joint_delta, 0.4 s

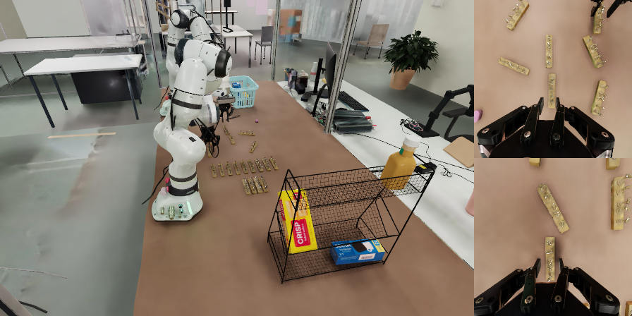R joints 33 21 33 -142 -33 158 7, 152 -87 23, 0 -1 -100, 100 -4 1, 46. L joints 8 9 -53 -154 5 167 40, 298 188 76, 2 -17 -99, -100 -4 -1, 34. Camera 41 -1402 865, 17 81 -57, 98 -21 0

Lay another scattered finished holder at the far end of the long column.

R508519491515493502508460 L521496476501474489532499
